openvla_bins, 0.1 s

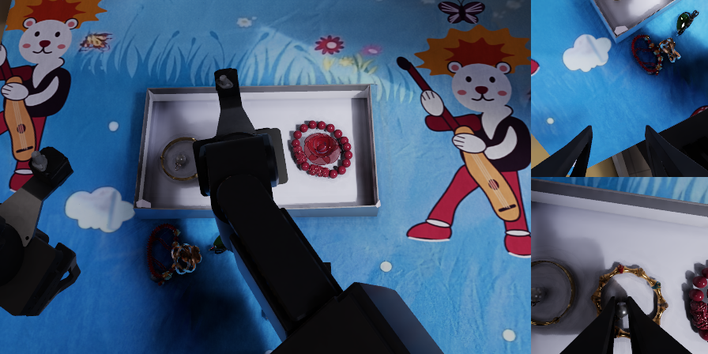R -31 -25 749, -2 -10 100, 99 -16 1, 12. L -221 88 594, 19 21 96, 84 47 -27, 52. Camera 681, -5 -43 -90

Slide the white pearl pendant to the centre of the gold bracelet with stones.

127 127 127 128 128 128 12 128 128 128 128 128 128 133
